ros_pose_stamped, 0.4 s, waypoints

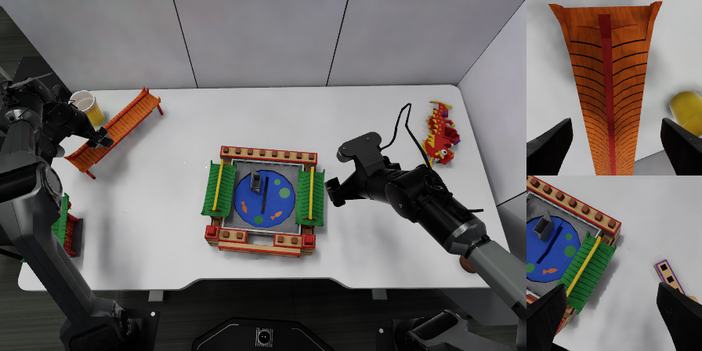R 298 -166 204, 48 22 -85, 42 -91 0, 85. L 472 451 98, 21 -14 -97, 61 79 2, 85. Camera 2 -5 852, 42 2 -91, 1 -100 -2
right_pose: {position: {x: 0.2978, y: -0.1665, z: 0.2038}, orientation: {x: -0.939, y: -0.209, z: -0.267, w: 0.058}}
right_gripper: {position: 0.0850}
left_pose: {position: {x: 0.4723, y: 0.4514, z: 0.0982}, orientation: {x: 0.320, y: 0.939, z: -0.034, w: 0.124}}
left_gripper: {position: 0.0853}

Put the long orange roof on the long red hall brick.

right_pose: {position: {x: 0.2977, y: -0.1664, z: 0.2036}, orientation: {x: -0.939, y: -0.208, z: -0.266, w: 0.058}}
right_gripper: {position: 0.0862}
left_pose: {position: {x: 0.4739, y: 0.4483, z: 0.0993}, orientation: {x: 0.312, y: 0.941, z: -0.038, w: 0.125}}
left_gripper: {position: 0.0858}
